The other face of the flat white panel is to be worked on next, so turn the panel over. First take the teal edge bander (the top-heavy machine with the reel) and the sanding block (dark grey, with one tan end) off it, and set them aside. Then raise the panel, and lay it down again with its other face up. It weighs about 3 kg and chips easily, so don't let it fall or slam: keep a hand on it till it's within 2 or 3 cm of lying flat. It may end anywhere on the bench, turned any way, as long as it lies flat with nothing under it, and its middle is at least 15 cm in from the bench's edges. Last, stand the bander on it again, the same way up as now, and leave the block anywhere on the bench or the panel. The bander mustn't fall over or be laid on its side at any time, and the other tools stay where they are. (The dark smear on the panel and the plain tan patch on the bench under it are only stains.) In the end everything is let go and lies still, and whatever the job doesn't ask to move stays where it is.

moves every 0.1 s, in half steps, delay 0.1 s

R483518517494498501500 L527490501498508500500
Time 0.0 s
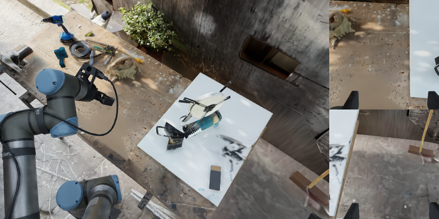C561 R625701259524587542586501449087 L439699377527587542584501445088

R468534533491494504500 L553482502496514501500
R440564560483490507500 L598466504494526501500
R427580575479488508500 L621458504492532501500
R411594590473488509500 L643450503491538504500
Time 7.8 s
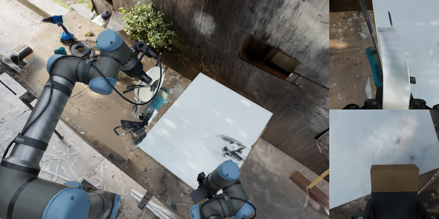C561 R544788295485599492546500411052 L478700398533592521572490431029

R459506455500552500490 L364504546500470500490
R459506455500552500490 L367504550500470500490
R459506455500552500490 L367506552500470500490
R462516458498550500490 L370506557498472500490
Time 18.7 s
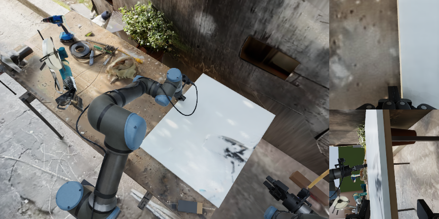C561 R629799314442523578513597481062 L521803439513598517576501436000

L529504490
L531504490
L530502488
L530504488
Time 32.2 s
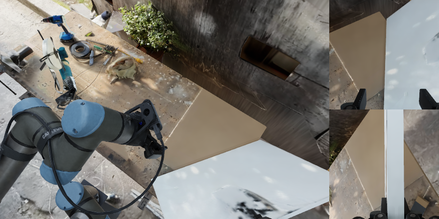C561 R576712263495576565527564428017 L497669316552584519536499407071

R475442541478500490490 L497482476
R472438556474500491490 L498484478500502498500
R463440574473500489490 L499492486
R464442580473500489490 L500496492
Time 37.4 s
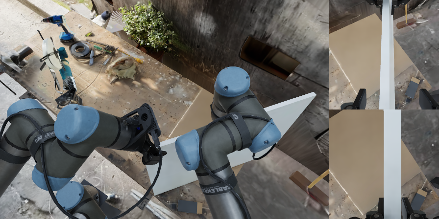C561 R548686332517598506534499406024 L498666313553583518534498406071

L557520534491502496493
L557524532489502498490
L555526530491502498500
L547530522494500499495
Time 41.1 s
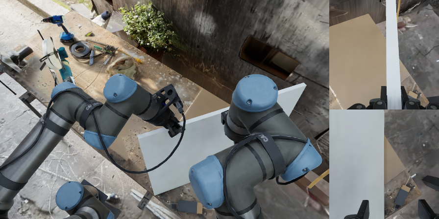C561 R553670311517598505534499406065 L513684336558582502532479408018

R531498407 L461526615476500490490
R524498424 L461532615473500489490
R517498442 L461536615473500489490
R507498472 L464542613473500489490
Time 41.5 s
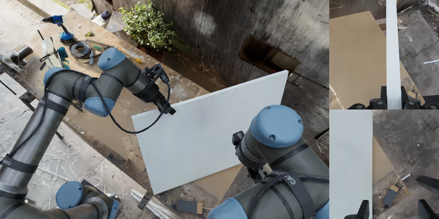C561 R558670296517598506534500406065 L506690356562577488531462413018

R502500487 L464546611475500488490
L465554606475498488490
L465558606475498488490
L466562602474498491490
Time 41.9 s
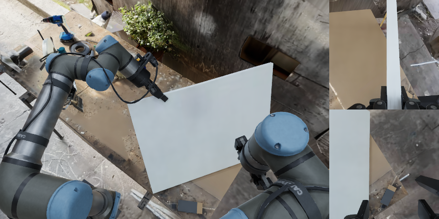C561 R559669293517598506534500406065 L500700375567570476528446420018

L468566602474500491490
L469572595476498490490
L469578595478498490490
L470584589478496494490
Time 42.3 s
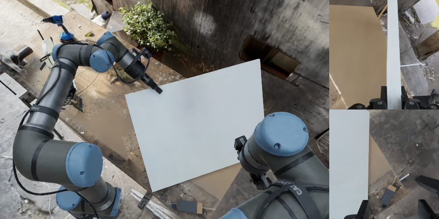C561 R559669293517598506534500406065 L494713393570562465525432431018

L472588587479496496490
L473592581481494497490
L474596576481496497490
L475600572481496497490
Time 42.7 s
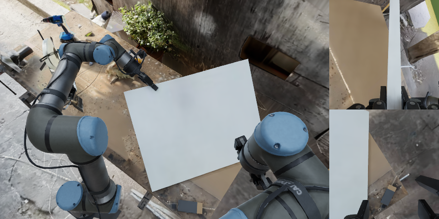C561 R559669293517598506534500406065 L489730407573555459525423441019

L477602570482496499490
L477606563482494501490
L481604559484494503490
L481604550486496503490
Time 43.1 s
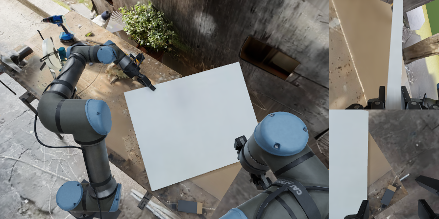C561 R559669293517598506534500406065 L485748419574550454526417451022

L482600546489496504478
L485596539491496506477
L488592535491496506476
L489586529491496506475
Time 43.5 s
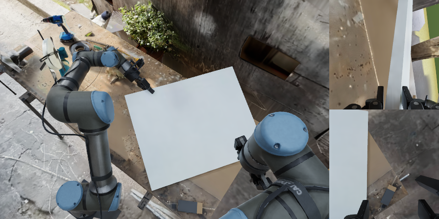C561 R559669293517598506534500406065 L482767426573548452529414459027

L491582526491498506473
L492574520493498505473
L493570518495498505472
L496558513495498505490
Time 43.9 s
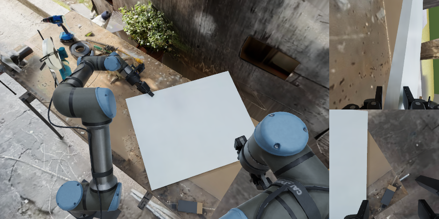C561 R559669293517598506534500406065 L481783430572548450533413464030

L496554511495498505490
L498544511
L498542509496498503490
L499534506
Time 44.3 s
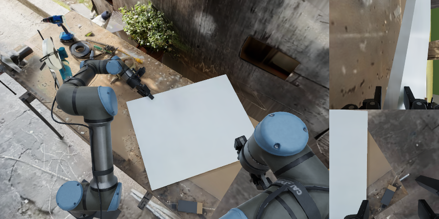C561 R559669293517598506534500406065 L480791432571548449535413467032

L499532506496498503490
L499524506
L499524504496500503490
L499512504
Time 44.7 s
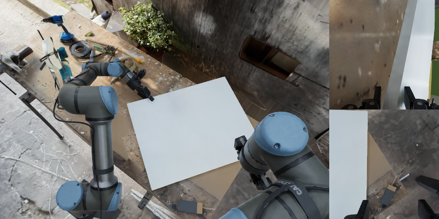C561 R559669293517598506534500406065 L480797432571548449537412469033

L498504502
hold
hold
hold
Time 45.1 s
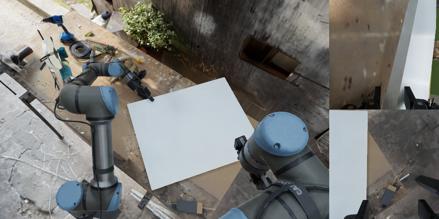C561 R559669293517598506534500406065 L480799432571548448537412470033

hold
hold
hold
L500498502502500500514
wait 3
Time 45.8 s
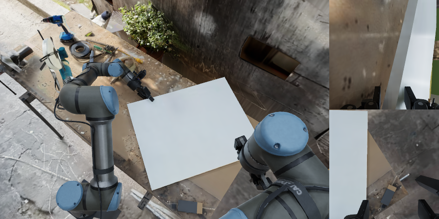C561 R559669293517598506534500406065 L480798433570548448537413469047

hold
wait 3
L494500503
L489498508
L487498509
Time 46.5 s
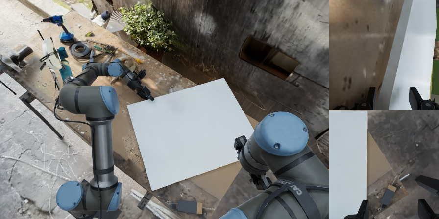C561 R559669293517598506534500406065 L480798433571548448537413469047

L489500508
L500500500
L500500500
L504506497
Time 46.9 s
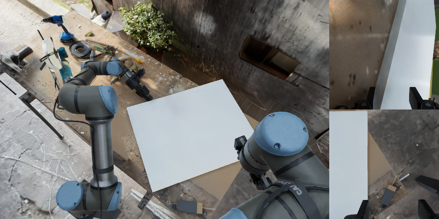C561 R559669293517598506534500406065 L478797434571548448537413469047

L502508498
L502506498
L498506500
L494506503
L491504506
L491506504
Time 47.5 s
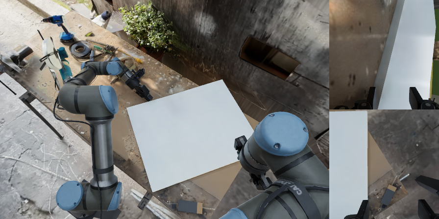C561 R559669293517598506534500406065 L478797435571549449537413469047

L493506503
L493506503
L493504503
L493506503
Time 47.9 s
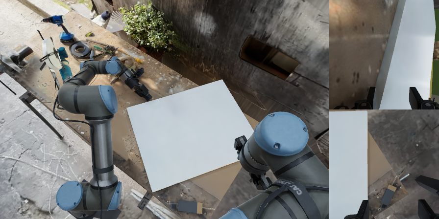C561 R559669293517598506534500406065 L477797436571549449537413469047

L494506501
L494506503
L496506501
L494506503
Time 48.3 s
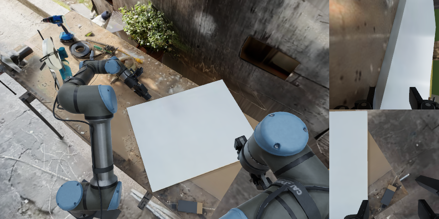C561 R559669293517598506534500406065 L476797436571549449537413469047

L494506501
L494506501
L496506501
L496506501
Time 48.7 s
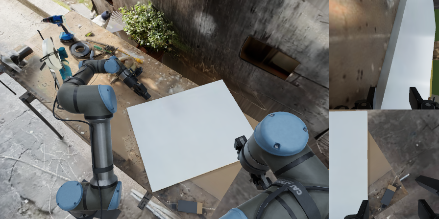C561 R559669293517598506534500406065 L475797437571549449537413469047

L494506503
L494506501
L494506503
L496506501
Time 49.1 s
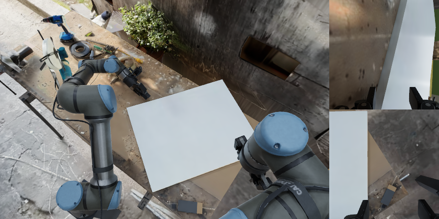C561 R559669293517598506534500406065 L474797438571549449537413469047

L498506500
L500508498
L500508498
L500506498
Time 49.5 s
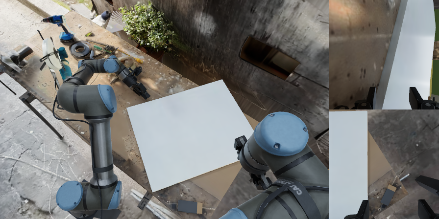C561 R559669293517598506534500406065 L474797438571548448537413469047

hold
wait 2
L493478505
L487454509
L498406502503494506500
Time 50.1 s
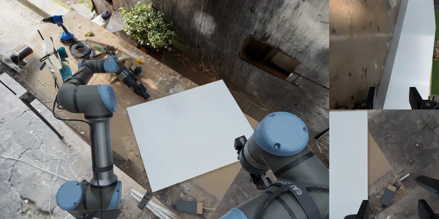C561 R559669293517598506534500406065 L473796438571548448537412469047

L515376493506490509500
L525348483509484515500
L525344481509484515500
L498342480512480518500
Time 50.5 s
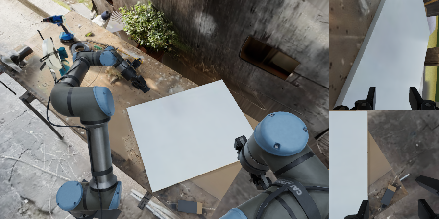C561 R559669293517598506534500406065 L475775437571554454544416469047

L474342482514480518500
L438350485514476522508
L423356490514476522508
L407364493513474524512
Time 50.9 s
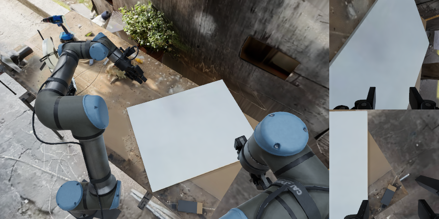C561 R559669293517598506534500406065 L469747434569566468558425470050

L401368494514476522505
L395372493514476522509
L395372493514476522505
L389376497515474524509
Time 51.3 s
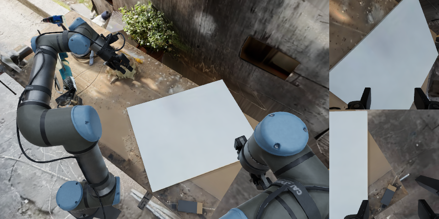C561 R559669293517598506534500406065 L451724433562577484572436473061

L386380499515474524505
L374392503517474523508
L369400507515474524500
L359416510515472526506
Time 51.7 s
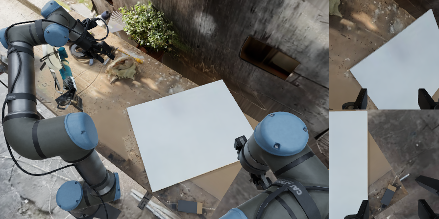C561 R559669293517598506534500406065 L430704433551586501584450481070

L354426515515472526500
L347444521517472525500
L342456526517472523500
L341474530517474523500
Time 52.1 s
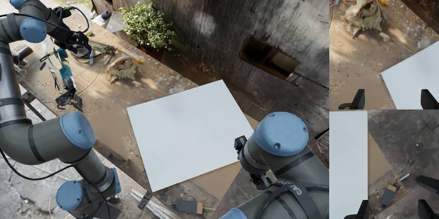C561 R559669293517598506534500406065 L404693436536592517593465492074

L339482533515474524500
L340492534515476524500
L338496535512474522500
L351498532512478520500
